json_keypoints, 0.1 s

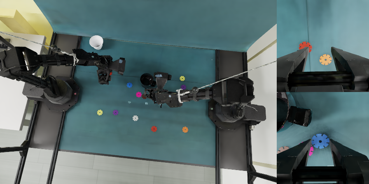R 63 -76 24, 37 -2 -93, -4 -100 1, 31. L 124 198 70, 0 -21 -98, -100 -1 0, 41. Camera -217 17 1048, 26 2 -97, 11 -99 1
{"right": {"points": [18.8, -73.6, 135.9, 63.9, -50.4, 24.1, 62.0, -101.8, 24.5]}, "left": {"points": [123.5, 222.6, 187.2, 93.3, 197.8, 69.8, 154.0, 198.2, 69.8]}}

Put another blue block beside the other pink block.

{"right": {"points": [23.4, -71.1, 136.5, 69.7, -50.6, 25.3, 67.5, -96.6, 25.4]}, "left": {"points": [123.5, 222.7, 187.2, 92.9, 197.9, 69.8, 154.3, 198.3, 69.7]}}
